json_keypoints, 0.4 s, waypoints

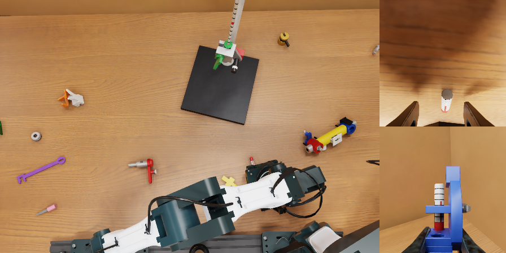R 287 -536 296, 89 -45 5, -44 -89 -5, 25. L 211 -157 20, 49 9 -87, -19 98 -1, 39. Camera 34 43 928, 32 -1 -95, -3 -100 0
{"right": {"points": [179.9, -482.8, 290.6, 297.0, -516.4, 297.3, 277.3, -556.3, 295.0]}, "left": {"points": [151.7, -167.3, 124.3, 205.2, -127.7, 20.1, 216.6, -186.0, 20.8]}}

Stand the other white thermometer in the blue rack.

{"right": {"points": [179.9, -482.8, 290.5, 291.6, -527.4, 296.6, 282.7, -545.3, 295.5]}, "left": {"points": [149.7, -162.2, 117.2, 202.4, -121.0, 13.1, 213.8, -180.1, 12.9]}}
